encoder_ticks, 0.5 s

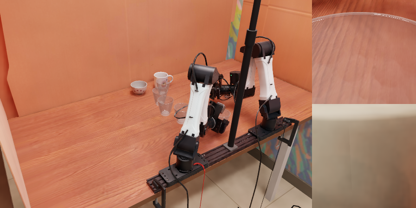R joints -8 115 23 78 -47 -12, 377 -176 81, 75 65 -15, 66 -76 1, 66. L joints -57 116 13 83 20 8, 150 -84 43, 21 -93 -31, -98 -22 0, 74. Camera -588 741 782, 73 -45 -52, -53 -85 0
1961,3361,2308,2931,1508,1917,66,1395,3373,2200,2997,2271,2136,74

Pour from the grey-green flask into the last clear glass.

1963,3387,2308,2948,1514,1933,60,1398,3365,2192,2965,2243,2138,65
